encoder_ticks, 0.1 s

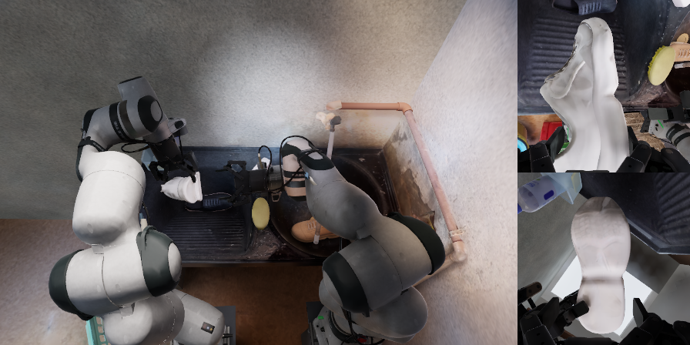R joints -29 -11 51 -145 106 104 8, 396 159 225, 1 99 -13, -82 -7 -57, 89. L joints -24 -11 31 -114 -6 80 2, 389 267 254, -38 -24 -89, 10 -97 22, 77. Camera -132 36 1102, 55 -2 -84, -5 -100 -1
1718,1920,2624,403,3256,3229,2141,89,1775,1924,2400,755,1978,2956,2070,77

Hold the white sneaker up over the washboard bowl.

1728,1930,2617,392,3273,3236,2129,89,1775,1924,2401,755,1978,2956,2070,40
